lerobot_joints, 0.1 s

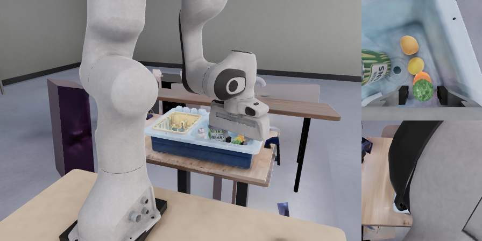R joints -34 8 3 -158 -2 165 35, 331 -203 72, -1 0 -100, -35 -94 0, 46. Camera -474 -352 467, 85 36 -37, 39 -92 -1
{"j1.pos": -34.2, "j2.pos": 7.6, "j3.pos": 2.5, "j4.pos": -157.6, "j5.pos": -1.8, "j6.pos": 165.0, "j7.pos": 35.2, "grip.pos": 59}

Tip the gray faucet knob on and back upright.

{"j1.pos": -34.3, "j2.pos": 5.7, "j3.pos": 2.7, "j4.pos": -158.0, "j5.pos": -1.4, "j6.pos": 163.7, "j7.pos": 34.9, "grip.pos": 60}
